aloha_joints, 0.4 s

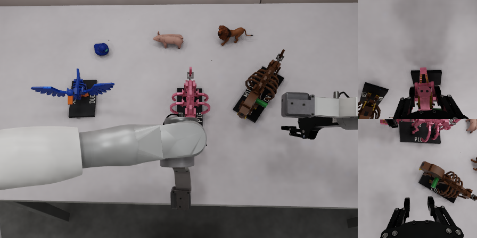R joints 118 71 -127 -108 38 17 44, 444 -251 186, 32 45 -83, 94 -8 32, 32. L joints -91 20 108 -93 23 -6 -63, 441 -34 76, 36 -12 -92, 8 99 -10, 35. Camera 156 -5 848, 41 0 -91, -3 -100 -1
[-1.589, 0.344, 1.887, -1.628, 0.393, -0.109, -1.108, 0.48, 2.051, 1.247, -2.220, -1.893, 0.665, 0.288, 0.772, 0.44]

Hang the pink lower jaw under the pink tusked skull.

[-1.653, 0.246, 1.946, -1.571, 0.314, -0.094, -1.166, 0.00, 2.051, 1.247, -2.220, -1.893, 0.665, 0.288, 0.772, 0.45]
